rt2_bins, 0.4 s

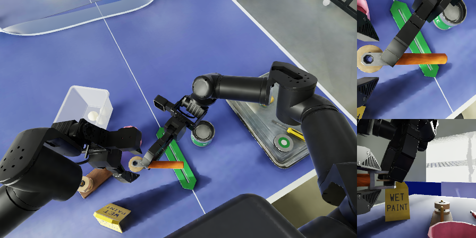R 318 28 134, -44 90 -1, 1 -1 -100, 33. L 331 59 138, -14 -29 -95, -88 48 -2, 64. Camera 145 5 756, 39 -20 -90, -45 -89 0

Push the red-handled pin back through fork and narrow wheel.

0 128 128 128 128 128 128 255 130 133 136 129 129 129 98
